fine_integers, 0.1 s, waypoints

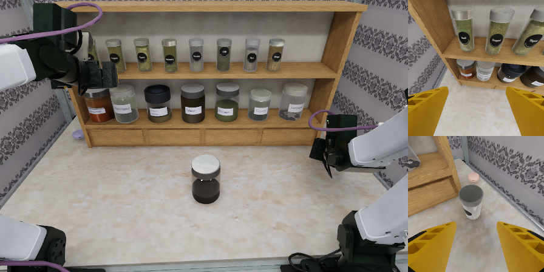R 318 -407 78, 71 -45 -53, -53 -85 1, 66. L 373 283 307, 87 9 -48, 9 -100 -1, 92. Camera -229 12 530, 82 -3 -57, -4 -100 0
31814,-40654,7765,24355,-6984,13429,6599,37312,28300,30672,-26507,-1167,-15712,9219

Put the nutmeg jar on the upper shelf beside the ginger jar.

32635,-41076,8803,20568,-10136,14487,6636,37332,28298,30701,-26561,-1245,-15654,9300
